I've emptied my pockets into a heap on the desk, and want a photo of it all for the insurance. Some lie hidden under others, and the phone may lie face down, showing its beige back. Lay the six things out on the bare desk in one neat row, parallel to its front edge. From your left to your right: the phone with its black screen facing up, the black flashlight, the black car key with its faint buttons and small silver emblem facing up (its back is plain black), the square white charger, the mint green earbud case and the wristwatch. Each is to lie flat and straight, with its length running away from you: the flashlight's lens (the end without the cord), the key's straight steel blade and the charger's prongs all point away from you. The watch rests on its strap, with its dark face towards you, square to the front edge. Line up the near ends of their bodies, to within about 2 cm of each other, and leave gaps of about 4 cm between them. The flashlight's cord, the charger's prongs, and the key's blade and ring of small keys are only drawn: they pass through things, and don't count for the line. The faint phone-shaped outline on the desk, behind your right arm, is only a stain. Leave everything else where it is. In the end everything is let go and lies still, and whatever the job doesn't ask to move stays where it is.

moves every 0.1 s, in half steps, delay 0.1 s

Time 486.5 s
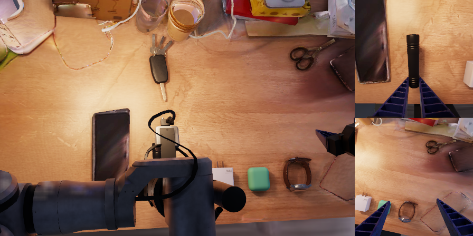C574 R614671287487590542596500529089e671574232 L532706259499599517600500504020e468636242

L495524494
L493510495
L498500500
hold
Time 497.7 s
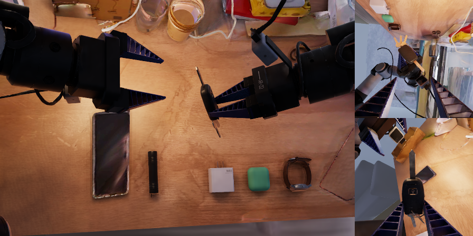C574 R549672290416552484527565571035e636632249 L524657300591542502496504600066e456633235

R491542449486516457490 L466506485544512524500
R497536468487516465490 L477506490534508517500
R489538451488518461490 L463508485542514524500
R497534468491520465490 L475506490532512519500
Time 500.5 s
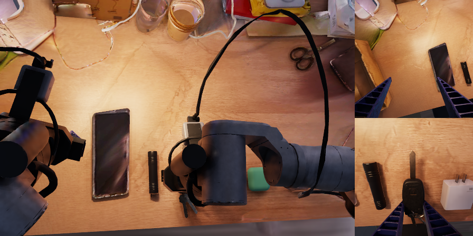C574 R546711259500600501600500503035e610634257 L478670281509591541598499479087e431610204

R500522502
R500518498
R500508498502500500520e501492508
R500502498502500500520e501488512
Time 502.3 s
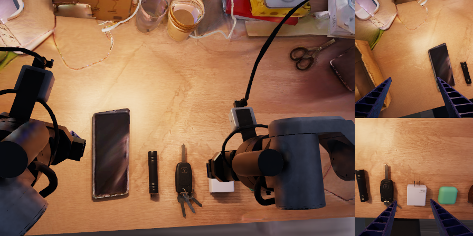C574 R568695268496599514599502511065e634619262 L478670281509591541598500479087e431610204

R592450538516490505506
R596450535516490503509
R594450536518490502506
R596452535518492502509
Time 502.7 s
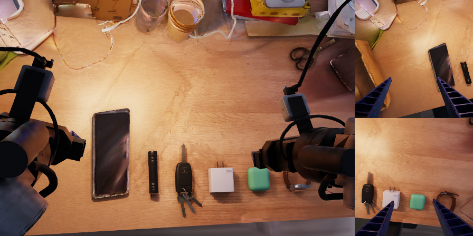C574 R587685276492596526598503520076e654604254 L478670281509591541598500479087e431610204

R594452536516492503506
R589454534516492503508
R587458532516492501505e543402418
R566470522510494501505e524428438
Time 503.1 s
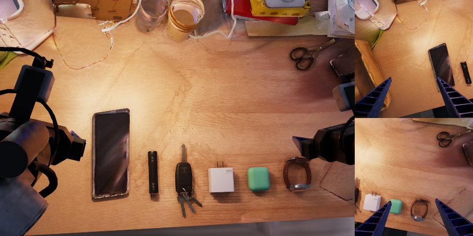C574 R606675284488592538596501527086e668584240 L478670281509591541598500479087e431610204

R548478516506498501500
R525490508
R510498501
hold
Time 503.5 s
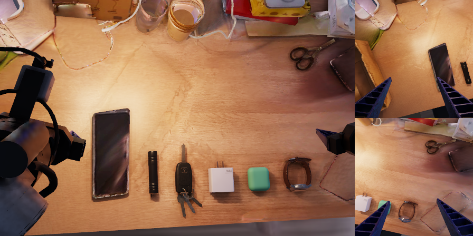C574 R614671287487590541596501529089e671574232 L478670281509591541598500479087e431610204

hold
hold
hold
hold
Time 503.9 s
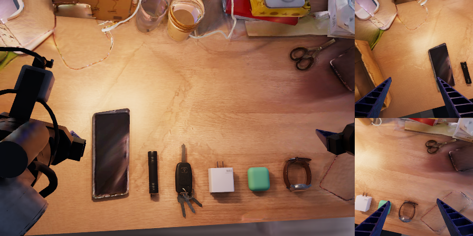C574 R614671287487590541596501529089e671574232 L478670281509591541598500479087e431610204

hold
hold
hold
hold
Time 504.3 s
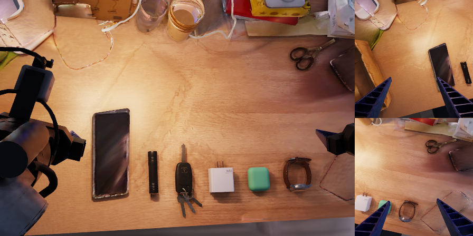C574 R614671287487590541596501529089e671574232 L478670281509591541598500479087e431610204

hold
hold
hold
hold
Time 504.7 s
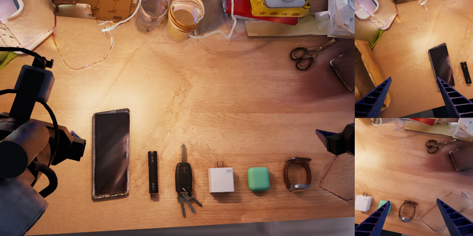C574 R614671287487590541596501529089e671574232 L478670281509591541598500479087e431610204

done
